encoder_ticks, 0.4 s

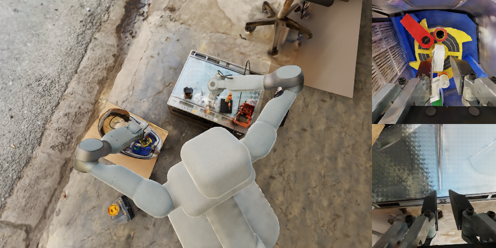R joints 28 27 -91 108 -35 -25 -70, 456 -418 298, 31 -43 -85, 82 57 1, 18. L joints -24 -56 113 -89 -78 35 6, 401 215 124, 0 -1 -100, -92 -40 0, 23. Camera 23 89 1531, 23 -13 -96, -49 -87 0
2362,2356,1014,3276,1648,1762,1257,18,1771,1407,3329,1041,1166,2446,2115,23

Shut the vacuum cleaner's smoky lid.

2362,2356,1014,3276,1648,1762,1257,18,1716,1370,3403,1019,1110,2404,2098,26
